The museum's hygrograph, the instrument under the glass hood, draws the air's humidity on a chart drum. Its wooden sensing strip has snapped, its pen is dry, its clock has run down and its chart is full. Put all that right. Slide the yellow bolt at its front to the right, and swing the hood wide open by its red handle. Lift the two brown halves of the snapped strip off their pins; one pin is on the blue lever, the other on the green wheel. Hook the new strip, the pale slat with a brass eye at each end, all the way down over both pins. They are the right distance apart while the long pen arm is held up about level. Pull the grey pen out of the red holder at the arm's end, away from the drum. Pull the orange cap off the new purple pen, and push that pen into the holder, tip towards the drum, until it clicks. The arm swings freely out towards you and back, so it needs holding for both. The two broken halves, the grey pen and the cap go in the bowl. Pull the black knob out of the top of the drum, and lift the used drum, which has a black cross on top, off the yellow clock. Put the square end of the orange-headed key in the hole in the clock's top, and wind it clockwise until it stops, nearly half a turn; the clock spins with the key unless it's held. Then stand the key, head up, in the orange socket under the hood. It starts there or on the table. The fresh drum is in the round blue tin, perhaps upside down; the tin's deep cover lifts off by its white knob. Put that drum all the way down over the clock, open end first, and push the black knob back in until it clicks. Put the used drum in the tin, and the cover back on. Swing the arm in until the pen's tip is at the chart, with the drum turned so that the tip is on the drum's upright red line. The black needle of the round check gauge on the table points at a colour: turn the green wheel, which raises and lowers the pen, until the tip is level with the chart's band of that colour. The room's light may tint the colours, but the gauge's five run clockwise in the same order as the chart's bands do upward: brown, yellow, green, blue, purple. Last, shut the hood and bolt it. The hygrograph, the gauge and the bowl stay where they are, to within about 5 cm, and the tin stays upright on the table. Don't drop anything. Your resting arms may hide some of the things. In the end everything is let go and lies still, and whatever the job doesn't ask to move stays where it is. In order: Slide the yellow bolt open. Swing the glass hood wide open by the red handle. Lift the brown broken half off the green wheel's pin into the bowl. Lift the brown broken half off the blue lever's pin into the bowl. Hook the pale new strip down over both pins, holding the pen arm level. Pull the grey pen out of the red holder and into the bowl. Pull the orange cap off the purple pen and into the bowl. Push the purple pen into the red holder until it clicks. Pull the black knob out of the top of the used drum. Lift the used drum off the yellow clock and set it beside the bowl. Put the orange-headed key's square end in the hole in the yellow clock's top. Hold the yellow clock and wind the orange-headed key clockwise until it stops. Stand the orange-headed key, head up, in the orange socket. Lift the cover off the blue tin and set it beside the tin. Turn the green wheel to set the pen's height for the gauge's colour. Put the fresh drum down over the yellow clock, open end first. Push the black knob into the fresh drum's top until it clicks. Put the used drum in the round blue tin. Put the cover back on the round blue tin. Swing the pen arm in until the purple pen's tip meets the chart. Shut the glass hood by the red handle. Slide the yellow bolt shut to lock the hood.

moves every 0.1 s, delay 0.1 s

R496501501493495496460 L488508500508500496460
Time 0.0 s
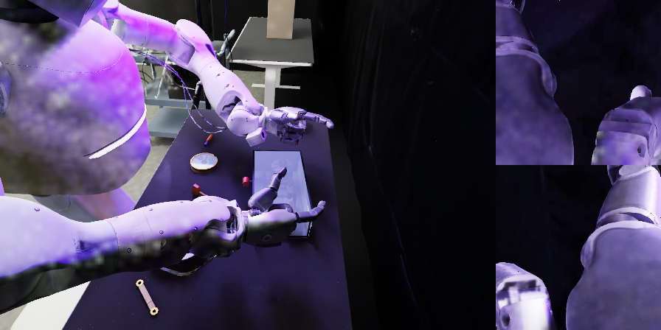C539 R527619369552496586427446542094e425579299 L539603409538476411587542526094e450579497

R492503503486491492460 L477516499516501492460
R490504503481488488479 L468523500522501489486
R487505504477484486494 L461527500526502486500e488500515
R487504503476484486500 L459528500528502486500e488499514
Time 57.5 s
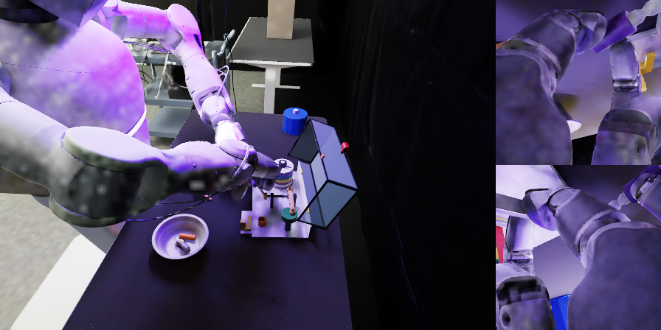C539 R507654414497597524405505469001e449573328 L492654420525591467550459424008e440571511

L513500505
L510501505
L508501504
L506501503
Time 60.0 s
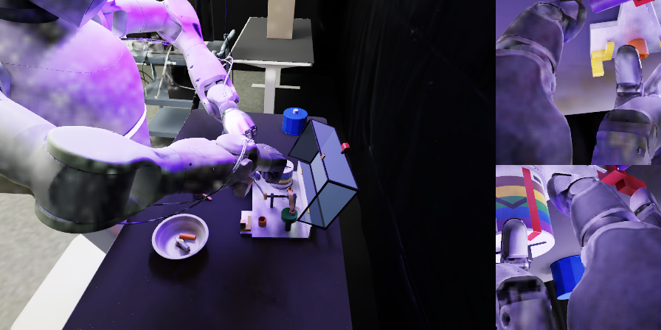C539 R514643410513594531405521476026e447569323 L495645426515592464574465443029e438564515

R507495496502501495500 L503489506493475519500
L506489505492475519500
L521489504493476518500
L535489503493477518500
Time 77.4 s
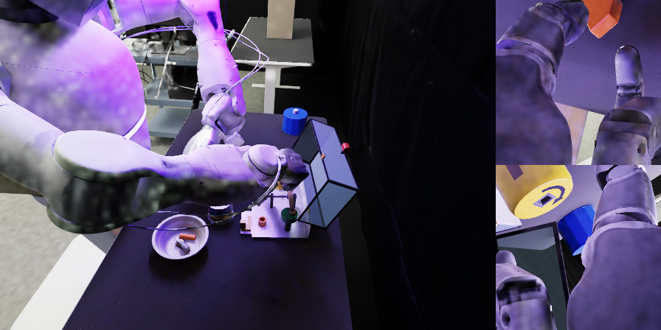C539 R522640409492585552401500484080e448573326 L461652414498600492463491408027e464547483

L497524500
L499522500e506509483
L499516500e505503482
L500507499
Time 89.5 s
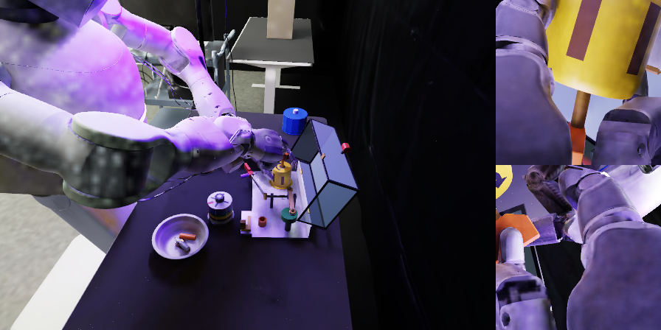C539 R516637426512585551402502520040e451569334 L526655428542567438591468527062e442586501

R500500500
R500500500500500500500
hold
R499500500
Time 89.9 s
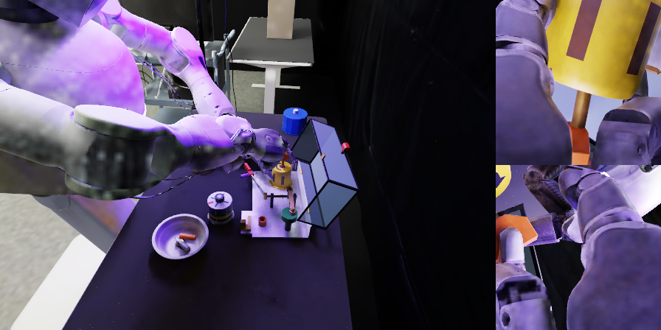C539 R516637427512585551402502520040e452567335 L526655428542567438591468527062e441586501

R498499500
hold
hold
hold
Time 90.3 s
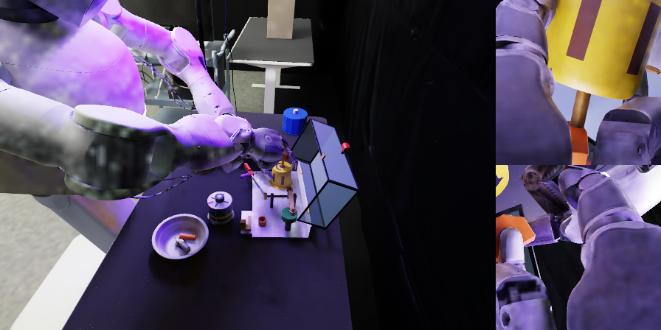C539 R516637427512585552402502520040e452566334 L526655428542567438591468527062e441586501

hold
R499492499500499500495
R498483498500498499495
R506488498495489498500
R513497500490479498500e506482512
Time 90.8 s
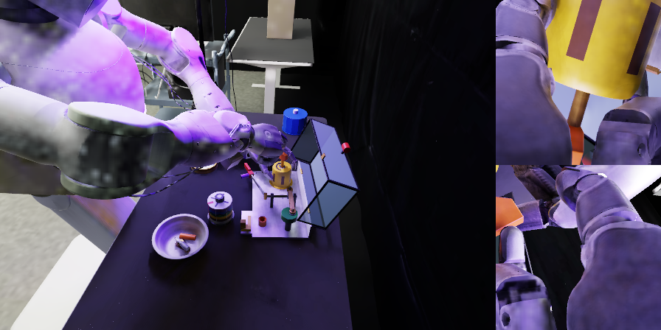C539 R517632426509586550401504512037e453563335 L526655428542567438591468527062e441586501

R516501501488474498500e507485520
R517501502487472497500
R516504502488475497500
R514505503489477497500
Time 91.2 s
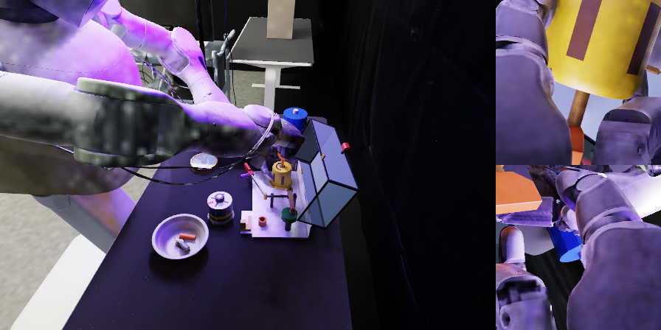C539 R524633427496594534404507472037e455560343 L526655428542567438591468527062e441586501

R507512502493486499500
R501518502498495500500
R499512501
R499503500
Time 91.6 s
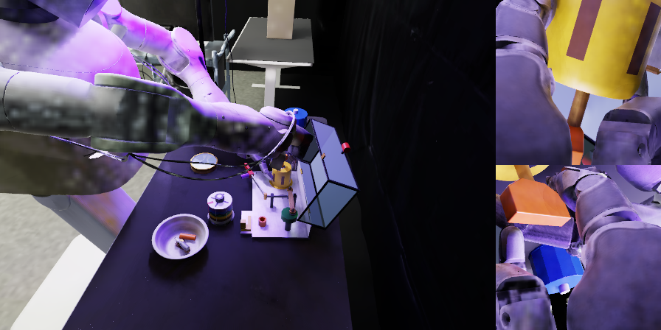C539 R527637427494596528409506459037e455562351 L526655428542567438591468527062e441586501

R499502499
R499502499
R499502499e499505499
R499502500e499505499
R498502500
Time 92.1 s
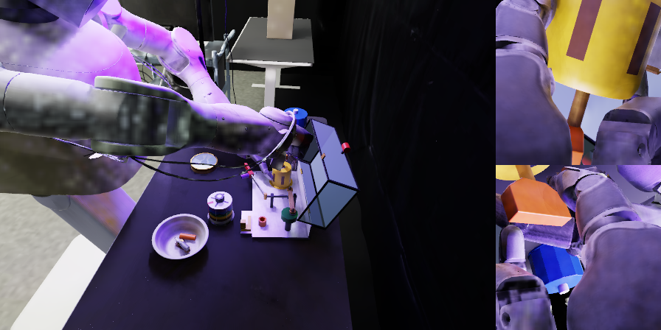C539 R527637427494596528409506459037e455563351 L526655428542567438591468527062e441586501

R498502499
R499502499
R499502500
hold
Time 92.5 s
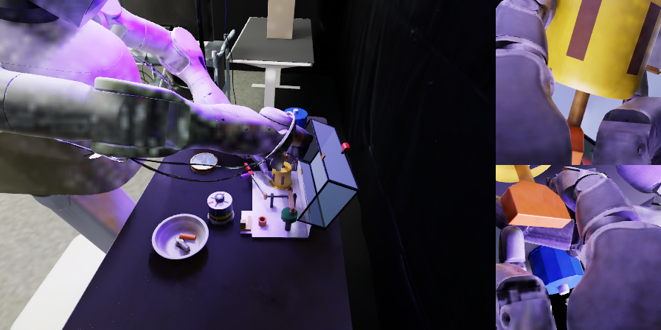C539 R526637427494596528409506459037e455563351 L526655428542567438591468527062e441586501

hold
R499501500500500500464
R499501500500500500464
R500500500500501500495
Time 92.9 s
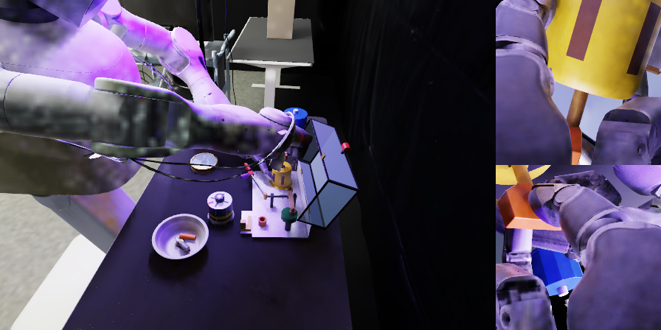C539 R526638427494596528409506459008e455563351 L526655428542567438591468527062e441586501

R500500500500501500495
R500500499500500500495
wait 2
R500494500500503500495
R501488500500506500495
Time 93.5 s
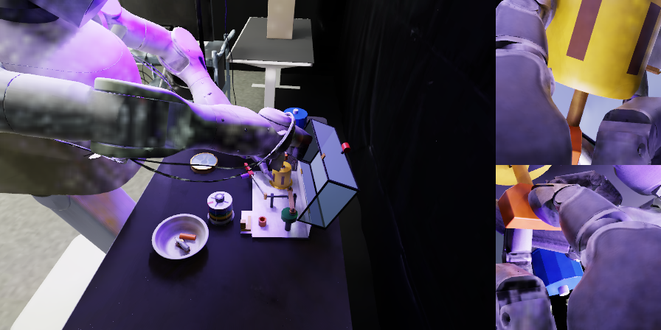C539 R526637427494596528408506461008e455562350 L526655428542567438591468527062e441586501

R501481500500504500495
R500476500
R497486480
R494497461500501500495
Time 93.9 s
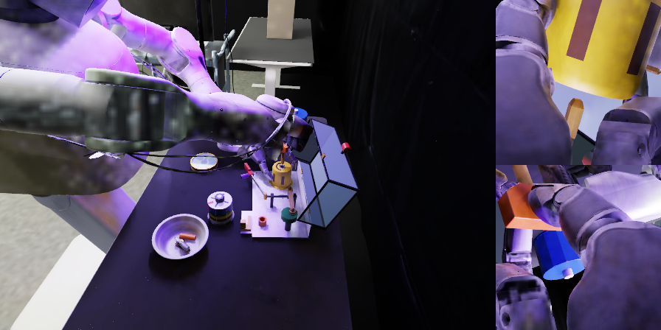C539 R525630424495596528407506464008e454557342 L526655428542567438591468527062e441586501

R490502447500504500495e490495449
R484502441500505500495e484494443
R479504440501507500495
R474504443501508499495
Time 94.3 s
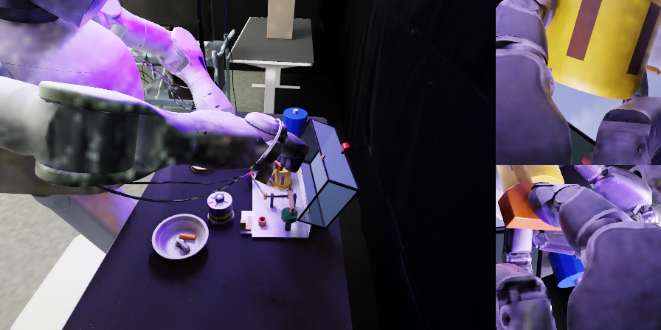C539 R518631400497596528405506470008e449554322 L526655428542567438591468527062e441586501

R476511452500508499495
R481517461500507499495
R489520479500503500495
R498521494
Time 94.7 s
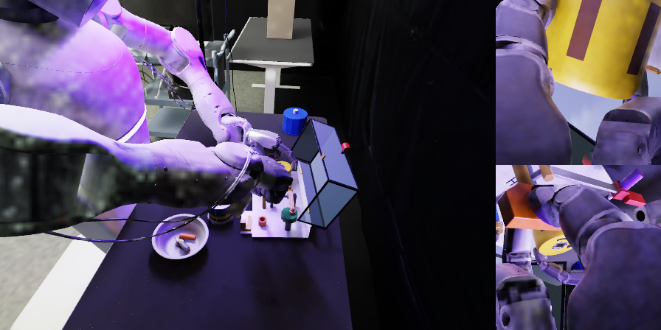C539 R510637384500596528403506479008e442554308 L526655428542567438591468527062e441586501

R500511501
R499502501
hold
hold
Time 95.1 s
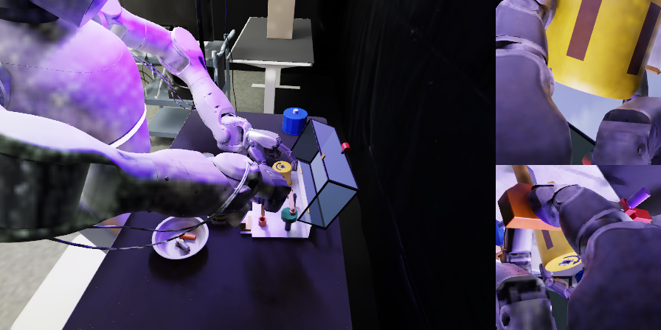C539 R510640384500596528403506478008e442556308 L526655428542567438591468527062e441586501

hold
R502504500504502501495 L500500500500500500514
R502508500507504502495 L500500500500500500513
R500507499504503502495 L500500500500500500507
R500503500
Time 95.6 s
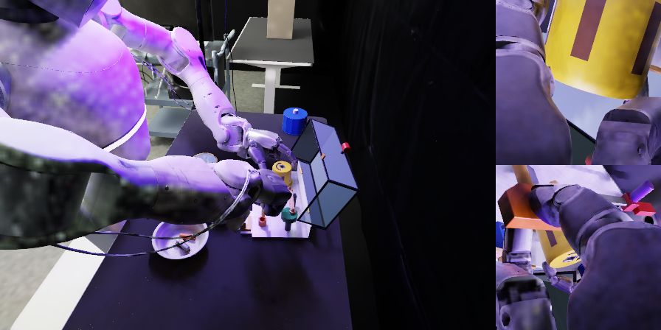C539 R511643383499594534402505482008e441558308 L526655428541567438591468526069e440586503

R500508500 L494489511e488497514
R500514500 L488478520e481488526
R499514501 L482472532502499503500
R500511501 L479467539504498504500
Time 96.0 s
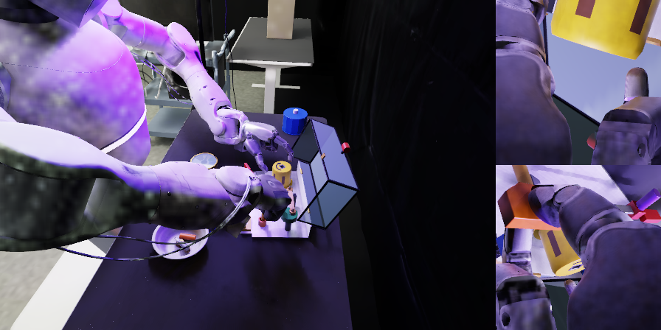C539 R511647383499594534402505483008e442560309 L520647435540568438592470527070e435580510

R500505501 L490472553506496506500
L500479562507496509500
L513489564507496510500
L523498563507495510500
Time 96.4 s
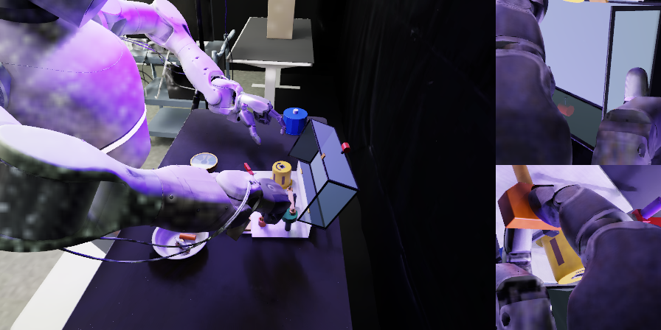C539 R511648383499594534402505483008e442562310 L519638460534578447593479529070e426568521

L527502562507496510500
L528503561507496510500
L528502560507496510500
L528503559507496510500
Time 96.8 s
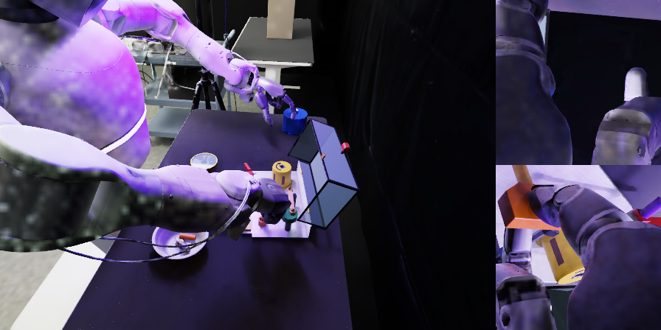C539 R511648384499594534402505483008e442562310 L531639487524588458594490533070e428565521

L526503555507496509500
L524502550506497509500
L518501536504498506500
L512501522502499504500
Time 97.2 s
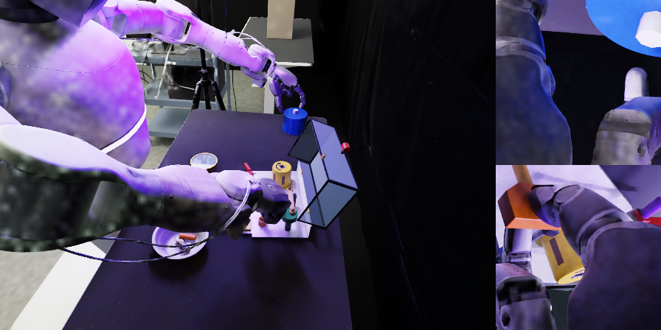C539 R511648384499594534402505483008e442562310 L540640509515593467593498538070e435567516

L506501510
hold
hold
hold
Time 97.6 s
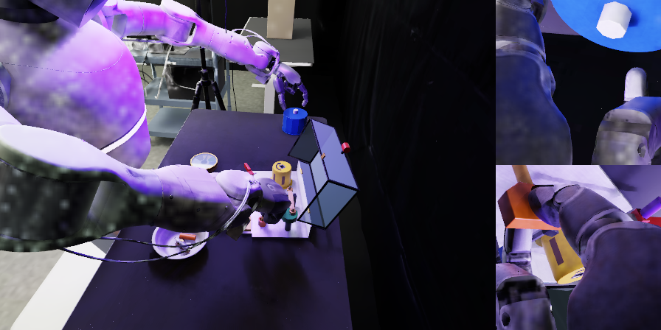C539 R511648384499594534402505483008e442562310 L542641511513594468593500538070e439568513

hold
R500500500500500500540 L507506497501499500463
R500500500500500500540 L514513493501499499463
R500487499500500500530 L509512493500500499488
R500474499500500500511 L502509497
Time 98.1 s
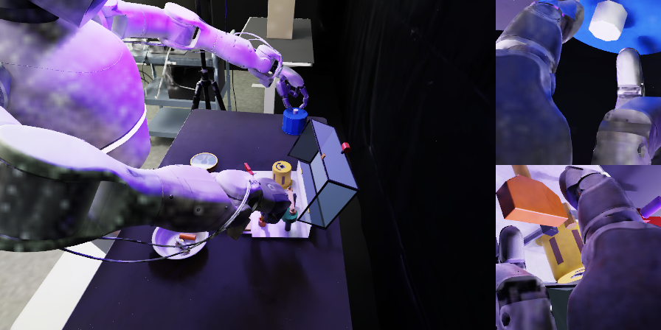C539 R510646384499594534402505482046e442561309 L545644510514594469592499539032e442570510

R519475487501504495505 L500505500
R537481475502508491500
R532496478501508492500
R522510485501505495500
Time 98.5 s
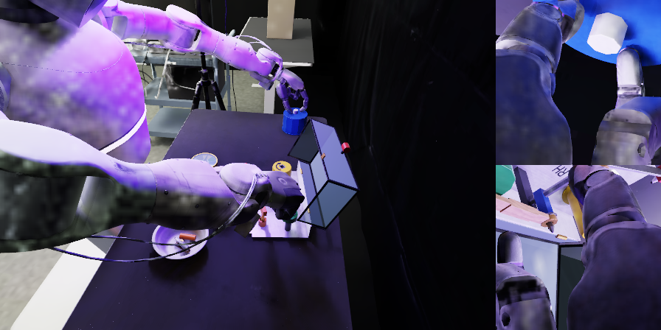C539 R522639377511593536402515491050e441559308 L545646510514594469592499539032e443571509

R510509493501502498500
R502502499
hold
hold
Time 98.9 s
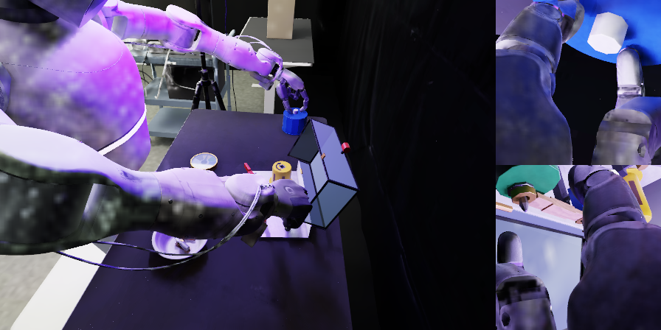C539 R524641375514592536402517493050e442561309 L545646510514594469592499539032e443571509

hold
R504506505 L500500501500500500467
R509512511499500500500 L500500501500500500467
R505517509 L500500500500500500487
R501521503 L500500499500500500487
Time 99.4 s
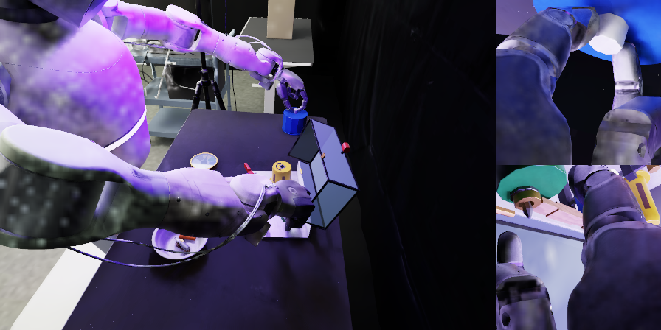C539 R527645378514592535402517493050e443564312 L545646510514594469592499539015e442570510

R500517500 L500488500500500500487
R499510501 L500476501
R500504500 L501467502
L500464501
